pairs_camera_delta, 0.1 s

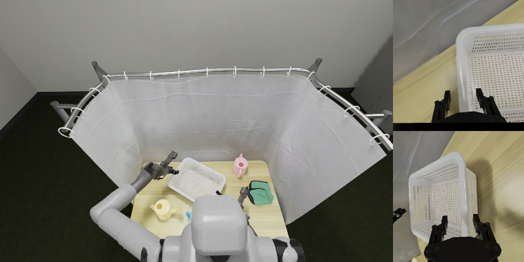R 151 407 1139, -28 -13 95, 63 73 28, 49. L -155 272 1259, 32 16 93, 86 37 -36, 49. Camera 1265, -2 -66 -75

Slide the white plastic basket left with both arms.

R: position x=+0 y=+0 z=+0 rotation rx=+0.1 ry=+0.0 rz=+0.0 grip=-1 | L: position x=+0 y=+1 z=+1 rotation rx=-0.1 ry=+0.0 rz=+0.0 grip=+1
